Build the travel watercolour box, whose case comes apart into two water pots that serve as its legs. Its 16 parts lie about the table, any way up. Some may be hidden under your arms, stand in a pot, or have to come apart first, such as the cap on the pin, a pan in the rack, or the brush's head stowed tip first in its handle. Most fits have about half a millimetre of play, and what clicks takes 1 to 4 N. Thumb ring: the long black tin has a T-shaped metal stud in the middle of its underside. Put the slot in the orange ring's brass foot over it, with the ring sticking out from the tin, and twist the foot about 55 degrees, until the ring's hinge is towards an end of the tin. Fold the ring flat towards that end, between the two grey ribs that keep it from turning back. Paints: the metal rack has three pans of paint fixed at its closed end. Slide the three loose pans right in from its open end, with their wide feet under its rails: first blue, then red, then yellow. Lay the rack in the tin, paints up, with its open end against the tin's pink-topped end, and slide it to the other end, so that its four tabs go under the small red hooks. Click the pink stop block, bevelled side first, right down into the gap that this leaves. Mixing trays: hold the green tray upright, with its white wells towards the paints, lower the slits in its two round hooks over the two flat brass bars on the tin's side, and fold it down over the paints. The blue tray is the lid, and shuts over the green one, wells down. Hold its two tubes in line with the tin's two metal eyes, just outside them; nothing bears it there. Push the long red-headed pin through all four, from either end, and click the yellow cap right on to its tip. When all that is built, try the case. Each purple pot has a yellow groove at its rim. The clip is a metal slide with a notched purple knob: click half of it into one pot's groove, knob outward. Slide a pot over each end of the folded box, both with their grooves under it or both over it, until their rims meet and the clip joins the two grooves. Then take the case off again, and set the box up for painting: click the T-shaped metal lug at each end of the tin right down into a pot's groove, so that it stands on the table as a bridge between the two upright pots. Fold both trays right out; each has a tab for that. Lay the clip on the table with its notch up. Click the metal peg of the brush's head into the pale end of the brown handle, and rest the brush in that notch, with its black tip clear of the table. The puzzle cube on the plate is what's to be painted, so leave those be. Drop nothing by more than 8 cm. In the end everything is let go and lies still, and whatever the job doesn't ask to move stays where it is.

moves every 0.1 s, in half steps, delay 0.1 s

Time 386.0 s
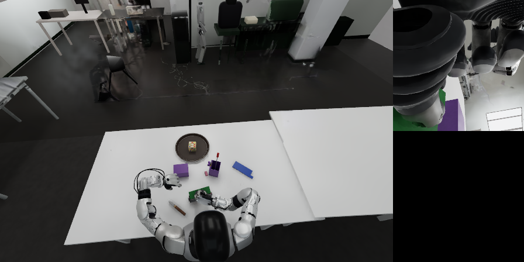C550 R501747336474536589596508525019e564708317 L465737339501600499595499531033e438705298

R511524472485498492500
R512524474484498490500
R510524475483498488500
R510524479486500489500
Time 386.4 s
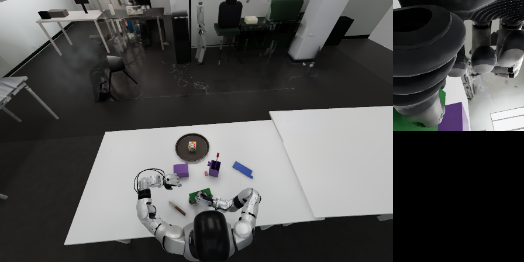C550 R502747334473540587596509526019e565707317 L465737339501600499595499531033e438705298

R510522484489500492500
R509522487492500493500
R509522487492498493500
R507522488492500493500
